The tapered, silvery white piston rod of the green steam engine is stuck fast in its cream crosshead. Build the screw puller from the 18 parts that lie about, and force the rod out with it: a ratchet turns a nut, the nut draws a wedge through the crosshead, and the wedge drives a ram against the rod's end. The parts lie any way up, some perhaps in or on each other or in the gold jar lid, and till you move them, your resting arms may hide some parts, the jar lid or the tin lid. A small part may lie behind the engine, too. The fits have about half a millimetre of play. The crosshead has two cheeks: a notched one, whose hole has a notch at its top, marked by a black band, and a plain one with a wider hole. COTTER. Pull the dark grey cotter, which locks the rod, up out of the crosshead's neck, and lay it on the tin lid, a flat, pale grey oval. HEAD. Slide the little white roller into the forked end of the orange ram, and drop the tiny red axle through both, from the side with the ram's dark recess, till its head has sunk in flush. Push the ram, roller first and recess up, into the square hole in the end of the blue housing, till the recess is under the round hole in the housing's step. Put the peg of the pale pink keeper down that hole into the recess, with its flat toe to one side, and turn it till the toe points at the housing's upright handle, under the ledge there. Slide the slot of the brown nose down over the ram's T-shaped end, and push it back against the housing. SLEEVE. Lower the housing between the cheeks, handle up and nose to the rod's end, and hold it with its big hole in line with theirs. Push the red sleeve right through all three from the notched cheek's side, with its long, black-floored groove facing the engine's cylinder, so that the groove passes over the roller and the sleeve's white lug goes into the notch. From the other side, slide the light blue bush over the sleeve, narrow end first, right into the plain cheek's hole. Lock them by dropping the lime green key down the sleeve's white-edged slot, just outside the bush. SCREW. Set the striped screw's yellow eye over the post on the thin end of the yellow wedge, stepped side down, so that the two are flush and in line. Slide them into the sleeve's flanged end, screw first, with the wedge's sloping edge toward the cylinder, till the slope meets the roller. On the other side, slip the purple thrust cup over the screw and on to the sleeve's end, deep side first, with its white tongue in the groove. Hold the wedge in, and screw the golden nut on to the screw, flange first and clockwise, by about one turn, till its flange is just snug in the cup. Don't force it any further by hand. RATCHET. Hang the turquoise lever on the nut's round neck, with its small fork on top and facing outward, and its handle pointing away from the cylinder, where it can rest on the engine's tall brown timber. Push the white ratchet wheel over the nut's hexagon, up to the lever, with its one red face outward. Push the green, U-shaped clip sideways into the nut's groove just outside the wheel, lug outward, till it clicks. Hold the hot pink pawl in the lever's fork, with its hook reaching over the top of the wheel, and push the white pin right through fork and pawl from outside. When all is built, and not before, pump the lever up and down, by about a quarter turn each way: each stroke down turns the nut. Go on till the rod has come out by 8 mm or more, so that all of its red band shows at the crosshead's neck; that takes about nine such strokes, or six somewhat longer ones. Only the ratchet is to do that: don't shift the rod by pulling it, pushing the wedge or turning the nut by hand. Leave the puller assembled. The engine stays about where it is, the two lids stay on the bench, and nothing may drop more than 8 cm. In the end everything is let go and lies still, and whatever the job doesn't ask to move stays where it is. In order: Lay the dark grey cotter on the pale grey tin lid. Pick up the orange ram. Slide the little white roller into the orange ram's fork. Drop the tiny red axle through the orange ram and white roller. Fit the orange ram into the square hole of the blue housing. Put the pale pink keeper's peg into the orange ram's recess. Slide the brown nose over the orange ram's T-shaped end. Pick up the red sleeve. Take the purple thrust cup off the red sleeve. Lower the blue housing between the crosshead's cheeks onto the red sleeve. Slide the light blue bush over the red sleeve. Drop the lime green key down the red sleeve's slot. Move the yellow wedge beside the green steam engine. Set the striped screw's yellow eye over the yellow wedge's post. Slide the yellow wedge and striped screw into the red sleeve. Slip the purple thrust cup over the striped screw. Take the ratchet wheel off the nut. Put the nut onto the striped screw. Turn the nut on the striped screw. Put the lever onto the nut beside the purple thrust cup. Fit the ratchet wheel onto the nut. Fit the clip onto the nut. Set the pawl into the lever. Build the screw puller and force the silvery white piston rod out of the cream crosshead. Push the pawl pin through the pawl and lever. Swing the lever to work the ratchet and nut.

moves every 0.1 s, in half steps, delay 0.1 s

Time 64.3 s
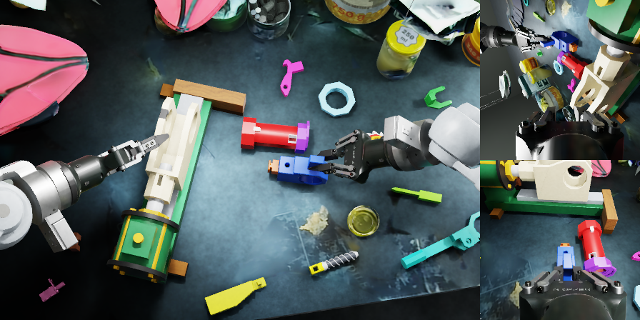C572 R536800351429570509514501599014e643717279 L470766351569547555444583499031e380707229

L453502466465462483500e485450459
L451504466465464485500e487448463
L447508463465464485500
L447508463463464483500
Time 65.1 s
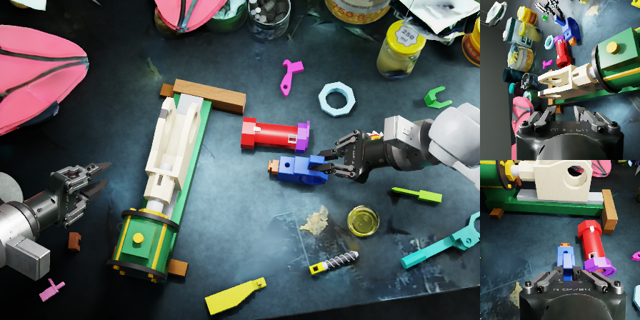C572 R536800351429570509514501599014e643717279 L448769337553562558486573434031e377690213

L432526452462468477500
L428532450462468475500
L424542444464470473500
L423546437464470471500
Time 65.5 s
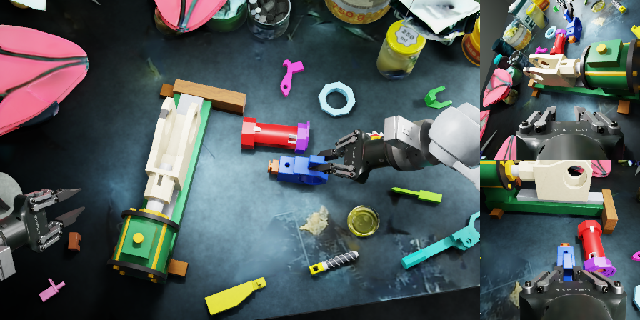C572 R536800351429570509514501599014e643717279 L435775325554567551519549415031e377682208

L418556429465470467500
L416562425469472465500
L418572421475476468500
L424572423478480470500
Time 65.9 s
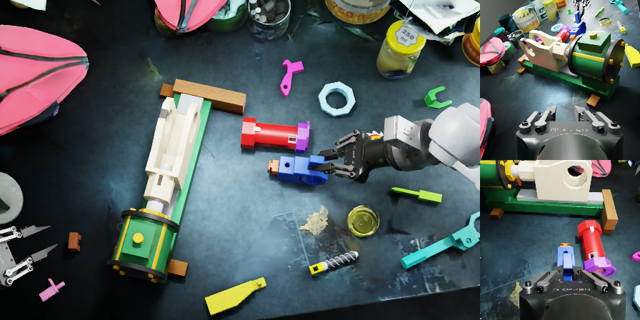C572 R536800351429570509514501599014e643717279 L423784312561563547542525413031e378679206

L438570431484486475500
L447568439490488479500
L456562446493490483500
L462558451493494485500
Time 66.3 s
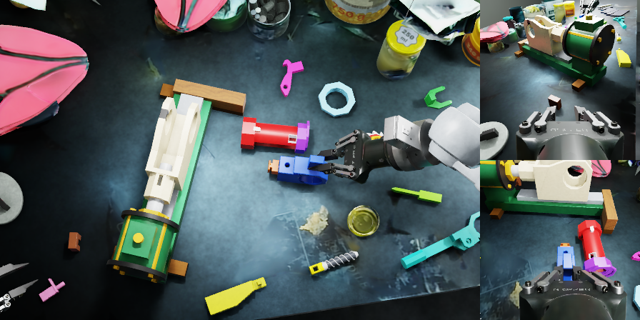C572 R536800351429570509514501599014e643717279 L413796299568555548553508416031e377683208

L469550457495496488500
L473548462497494490500
L475548460499494490500
L479548460499496490500
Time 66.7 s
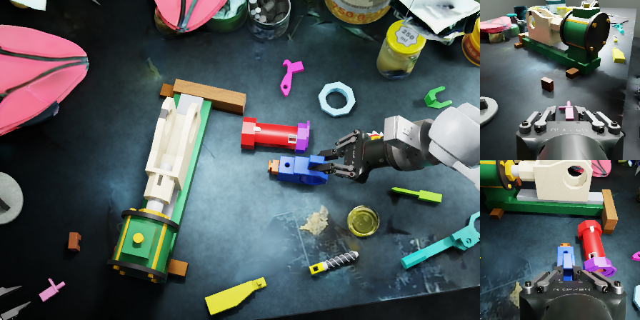C572 R536800351429570509514501599014e643717279 L409805291572549549556501417031e377691210

L482530476
L484508495
L492498503
hold
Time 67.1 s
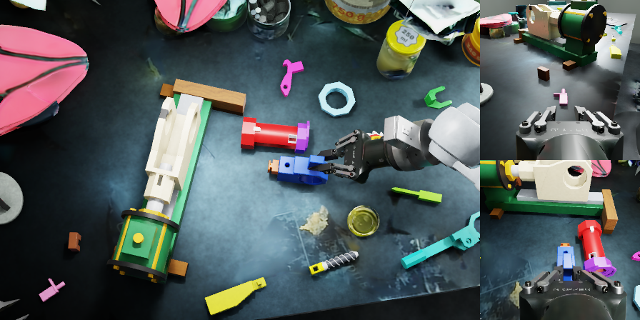C572 R536800351429570509514501599014e643717279 L407810287573546550557499418031e379699208

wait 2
L517512513
L536526525
L544522530
L534516523
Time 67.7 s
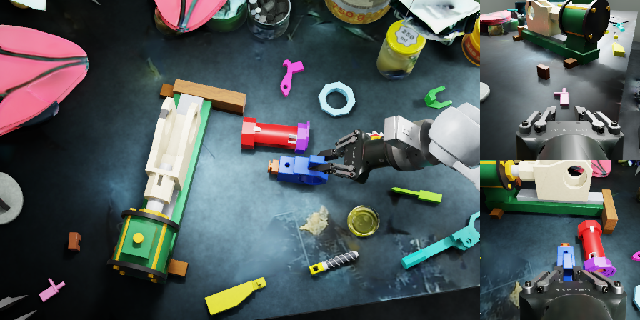C572 R536800351429570509514501599014e643717279 L410814290573547550558498418031e380701208

L523510518
L521510516
L513504509e507516493
L506500504e505512492
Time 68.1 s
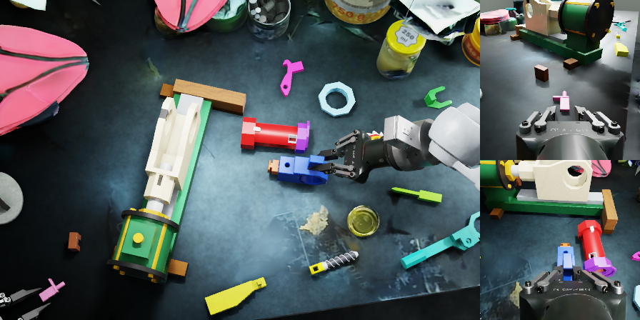C572 R536800351429570509514501599014e643717279 L415816293573547550558499418031e380704209

L502500500500502500469
L504500498500502500469
L502500500500500500479
L500500502500500500485
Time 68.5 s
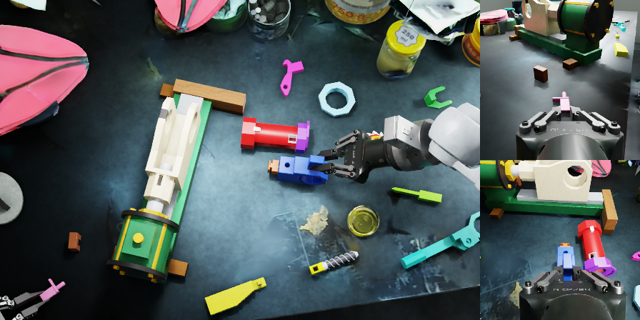C572 R536800351429570509514501599014e643717279 L415816294573547550557499418016e381705208

L500500500500500500485
L500500500500500500485
L500472500
L500444500
L502430502
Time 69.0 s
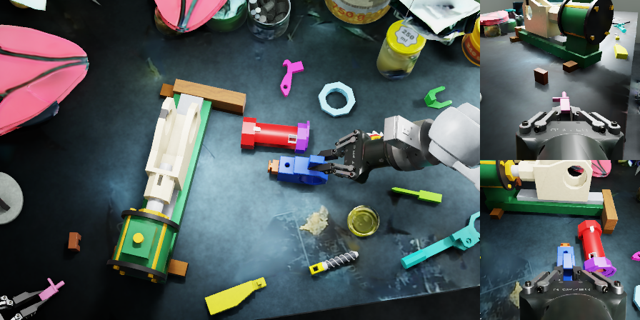C572 R536800351429570509514501599014e643717279 L414811293572547550557499418016e380701208

L508432501
L510460499
L506488499
L506500499
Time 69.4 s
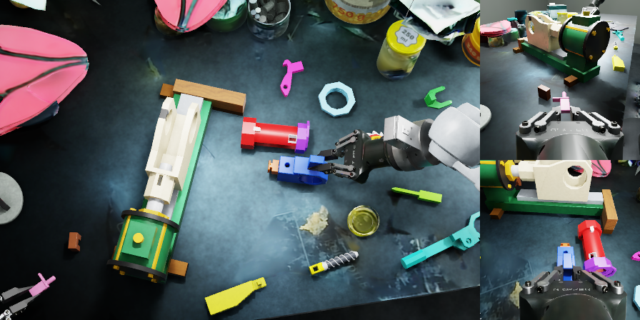C572 R536800351429570509514501599014e643717279 L415802294573547550557499418016e378691207

hold
hold
L517462532503510506490
L533422565507518513490
L546394594517524517490
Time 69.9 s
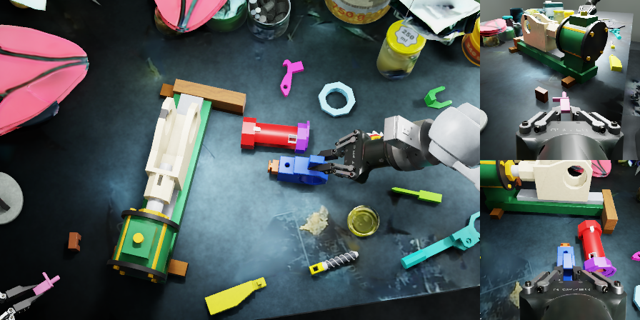C572 R536800351429570509514501599014e643717279 L417799297573549547554501416016e378690207

L557402587518528520490
L571410584522532520490
L575414587524534520490
L583424583528538520490
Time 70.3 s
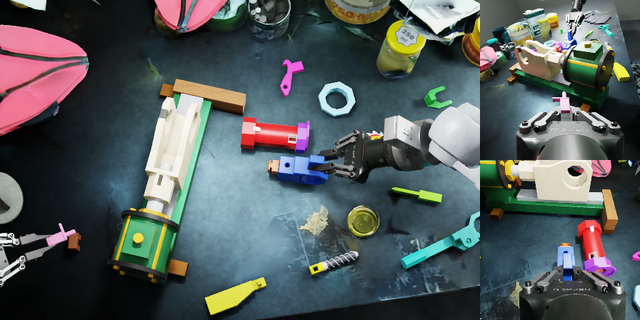C572 R536800351429570509514501599014e643717279 L427781314574555538534519408016e378690209

L583428583534538523490
L582440577538538521490
L583446569539540519490
L579458561539538519490
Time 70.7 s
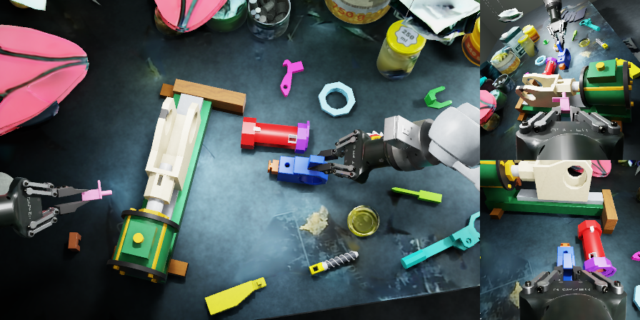C572 R536800351429570509514501599014e643717279 L444769330574560531503544410016e379703218

L577462559541538517490
L574470548539538517490
L574476546539538515490e519534564
L571482542541538515490
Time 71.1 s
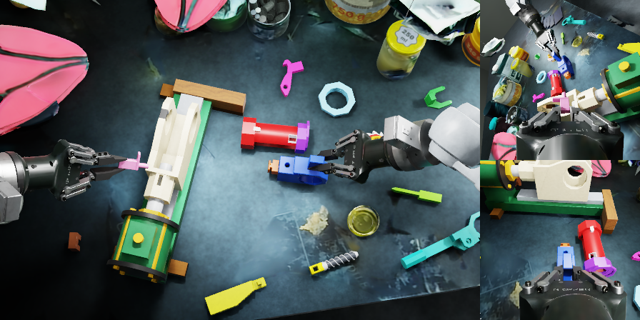C572 R536800351429570509514501599014e643717279 L459763341574561528472565429016e383715231

L569486540539538513490
L567490536539538513490
L565492538539538513490
L563496533539538511490
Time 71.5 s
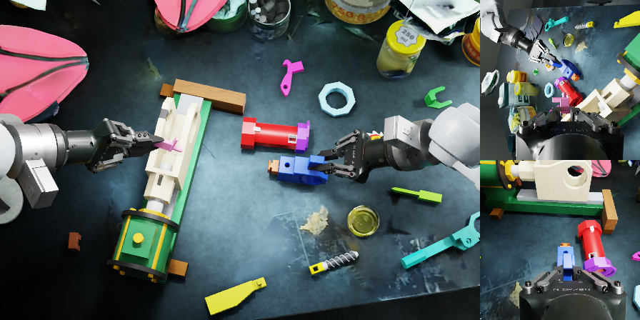C572 R536800351429570509514501599014e643717279 L474760349575562525449577462016e388718244

L558502529537538513490
L550516522541544517490e488334591
L554520521545548520490e512380591
L555522517541548519490e529434581
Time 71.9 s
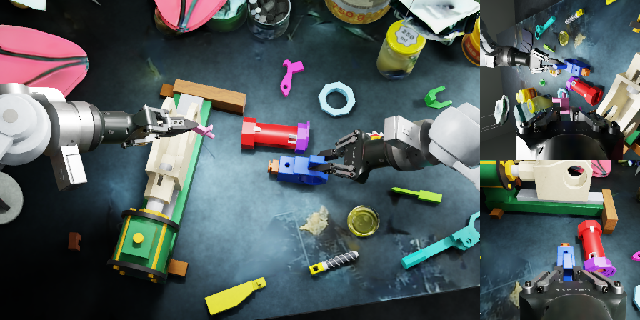C572 R536800351429570509514501599014e643717279 L488760355576562521436577506016e387697260

L555520517535544517490
L553520518535540515490
L555520517535540515490
L553524512533540515490e543464564
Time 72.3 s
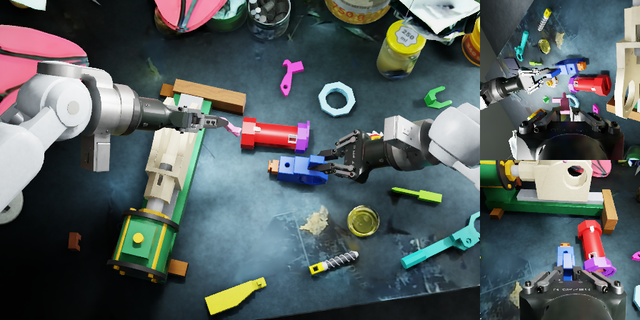C572 R536800351429570509514501599014e643717279 L499764358574566515435564541016e393691273

L553526510533542515490e549448566
L544534508532542521490
L546540504530540521490
L548542498530540521490
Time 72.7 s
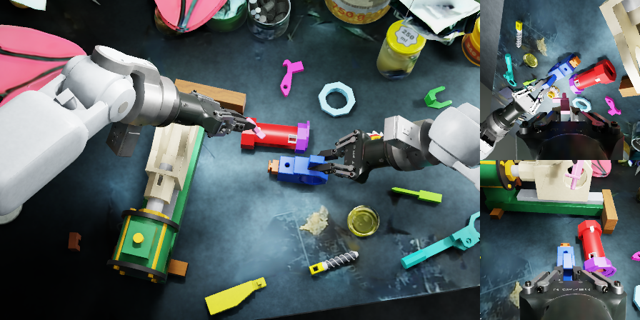C572 R536800351429570509514501599014e643717279 L511772359568573508448540576015e404685286

L547546494530542521490e558470551
L543550490528540520490e558470547
L535554487526536522490
L527554484522528520490
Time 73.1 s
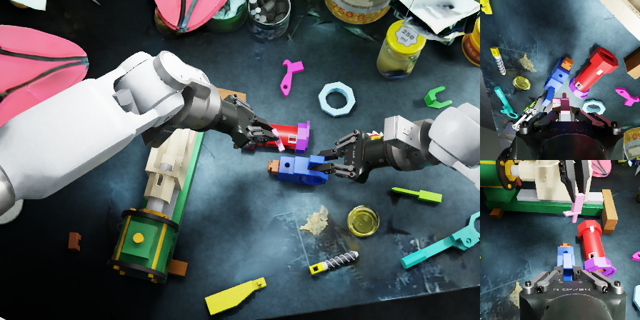C572 R536800351429570509514501599014e643717279 L520780357560580506467518593015e413681294

L524550482519524516490
L522548478517524515490
L522548476517522515490
L515528483509514509490
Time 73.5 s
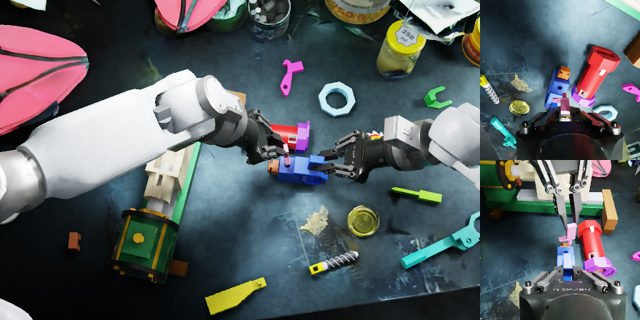C572 R536800351429570509514501599014e643717279 L525792353550586509484499599015e421681299

L503510490
L496500504
L498500504
L498500504
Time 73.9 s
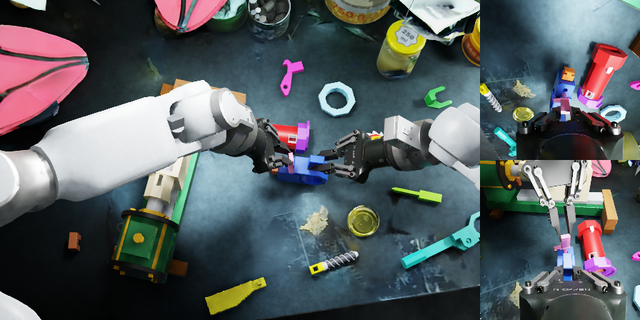C572 R536800351429570509514501599014e643717279 L526793351549587508487498599015e423681300

L498500504
L498500504
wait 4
L498504500
L496510498498498500490
L498516498
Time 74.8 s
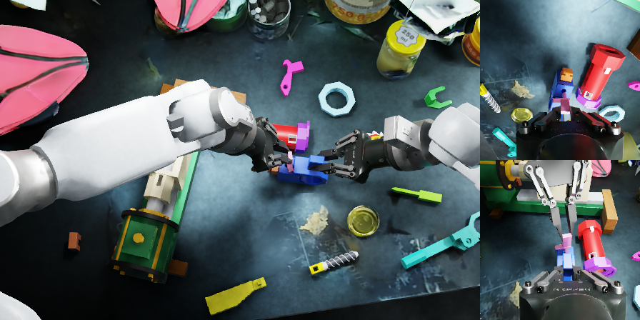C572 R536800351429570509514501599014e643717279 L526794352549587508487498599015e423682300

L498520498
L500514500
L500512500
L500514500e496520498
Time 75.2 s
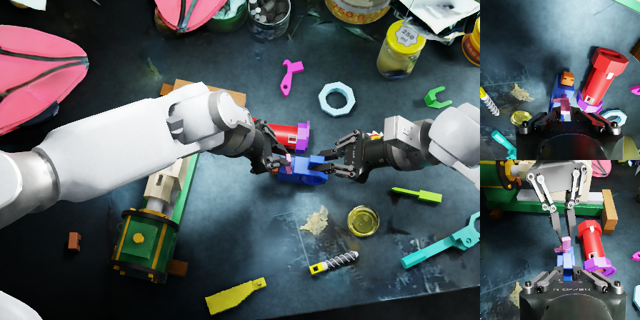C572 R536800351429570509514501599014e643717279 L525796352549587508486499599015e423683300

L500516500e496524498
L500512500
L502504500
hold
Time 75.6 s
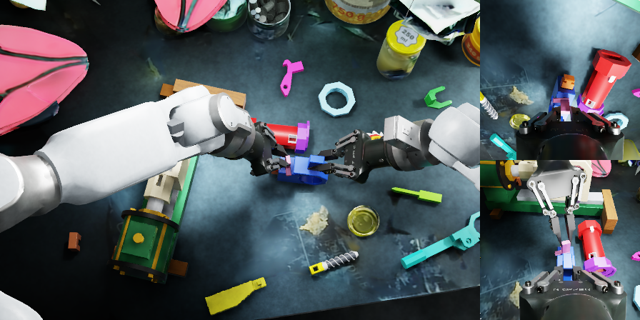C572 R536800351429570509514501599014e643717279 L525799352549587508486499599015e422687300

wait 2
L500500500500482500490
L500500500500466500490
L500500496500462500490
L500500496500462500490
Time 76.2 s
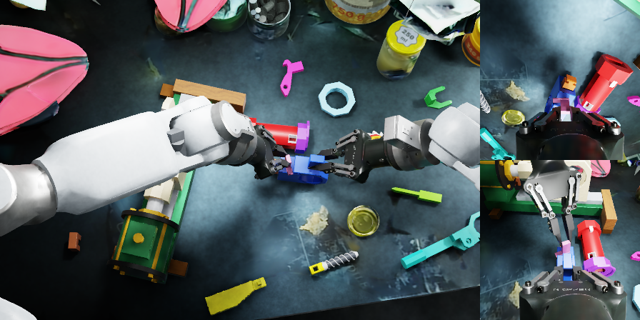C572 R536800351429570509514501599014e643717279 L525799352547587515470499595015e420689298

L500498496500462500490
L500498496498462500490e498510498
L500500498498462500490e506500504
L500500498502464502490
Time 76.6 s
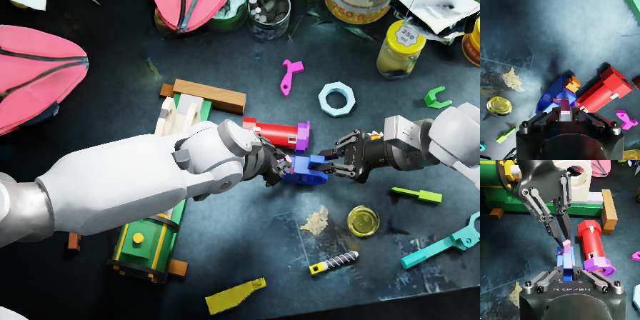C572 R536800351429570509514501599014e643717279 L525799352541587527444501583015e418695296

L500500498502462500490
L500500498500462500490
L500500500500462500490e521514510
L500500500500460500490e527512512
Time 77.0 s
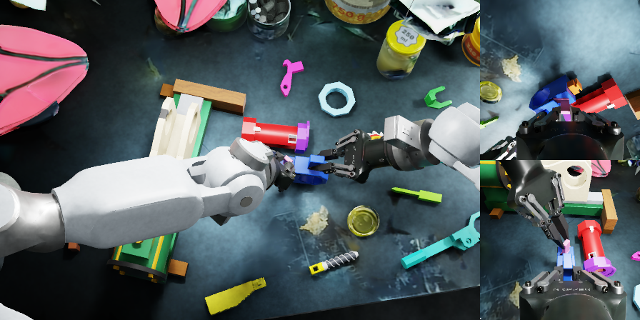C572 R536800351429570509514501599014e643717279 L525799352531587537423501564015e420701296

L500500500500462502490
L500500500500462500490
L500500500500462500490
L500500500500460500490
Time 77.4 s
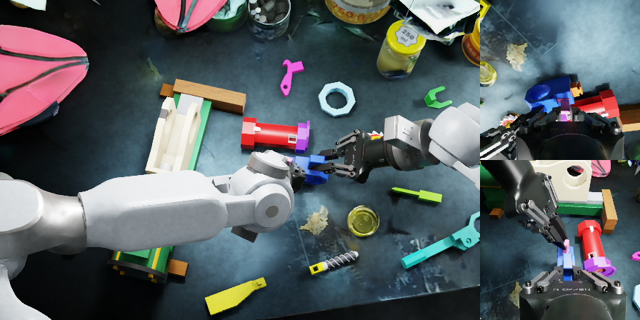C572 R536800351429570509514501599014e643717279 L525799352519587544408500539015e426705298

L500500502498460500490
L500500502498460500490e540542501
L500500502500476500490e524528498
L500500502500494500490
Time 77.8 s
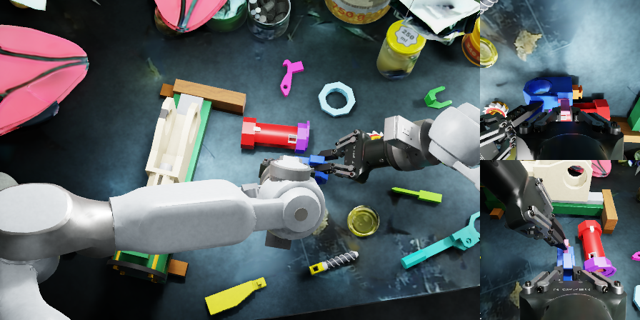C572 R536800351429570509514501599014e643717279 L525799352506588547401500512015e434712299

hold
hold
L498500502500500500514
L498500502500500500511
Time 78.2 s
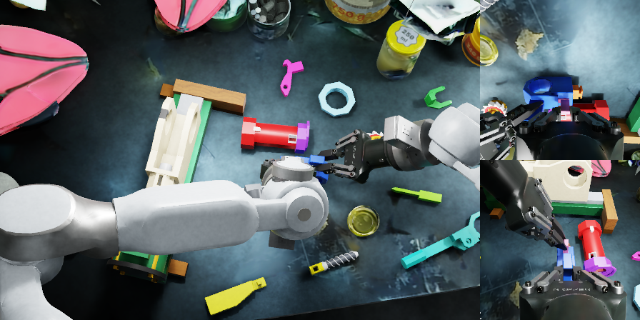C572 R536800351429570509514501599014e643717279 L525799352506588547401500513016e434713299

L498500500500500500509
hold
hold
hold
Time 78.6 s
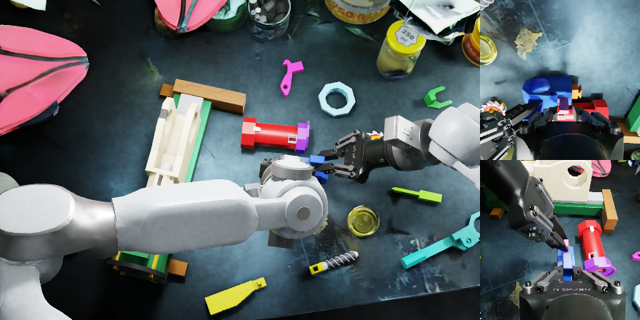C572 R536800351429570509514501599014e643717279 L525799352506588547401500512025e434712299

hold
L499480488
L498460478
L495428469498496498519
L489410465496494496519
L470388473493484489514e459426507
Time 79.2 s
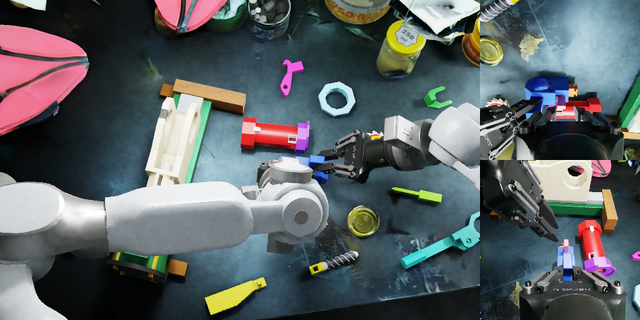C572 R536800351429570509514501599014e643717279 L523787346505589546400501509040e429706299

L453380480487474487500e448408502
L427380488485466485500
L415396479482464480500
L396420473478458478500e400434444
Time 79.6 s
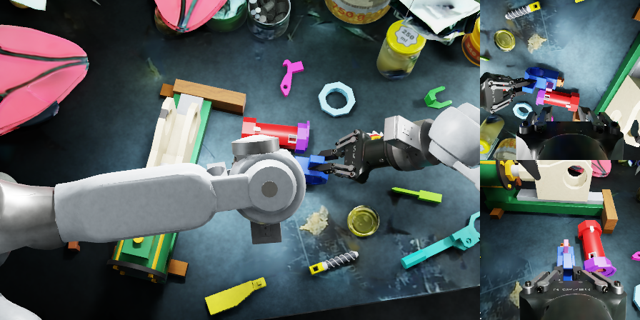C572 R536800351429570509514501599014e643717279 L511767342506593537401511489044e419694296

L392432473476456478500e400428429
L378454474476454480500
L378472470476454478500
L374494467474452478500e411476388
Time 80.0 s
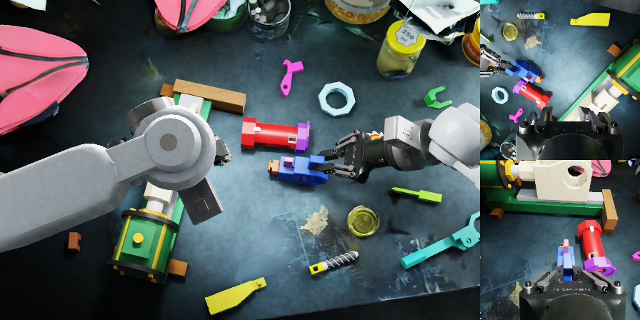C572 R536800351429570509514501599014e643717279 L488755336512597522413521455044e398685280

L376506468474452478500e423472385
L370522471474452480500
L372536469474452478500
L378556470474454478500
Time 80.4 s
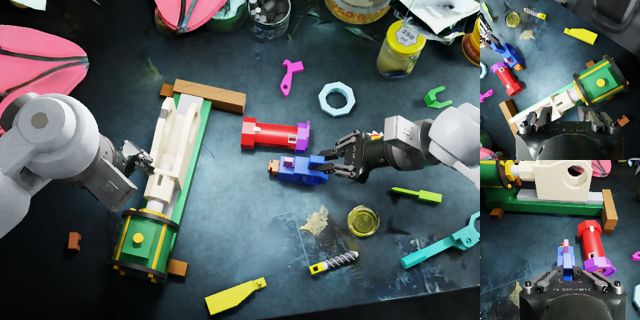C572 R536800351429570509514501599014e643717279 L462758328523597508437522425044e383683258

L382564472474454480500e473502413
L390580473473456482500e484500432
L392588477477458482500
L409594478479464484500
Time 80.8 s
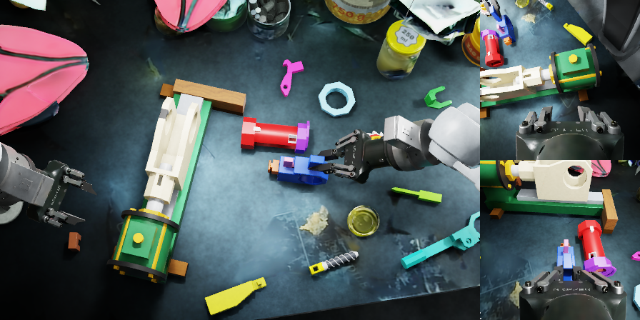C572 R536800351429570509514501599014e643717279 L440771322537593501466514407044e378685241

L419594479481468486500
L441584485485474489500
L447580488487478493500
L464570493491484493500
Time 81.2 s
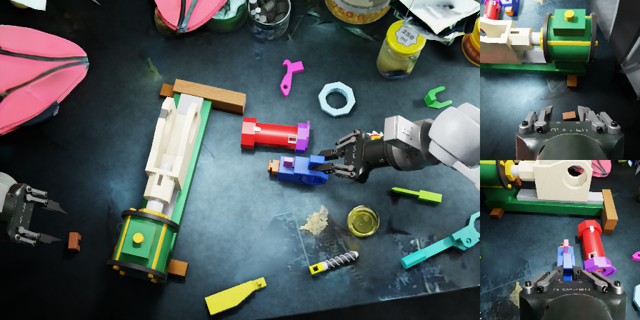C572 R536800351429570509514501599014e643717279 L426788319546589498487505401044e377688237

L472564494492486495500
L475560492492488495500
L479558492492490495500
L484536497494492498500
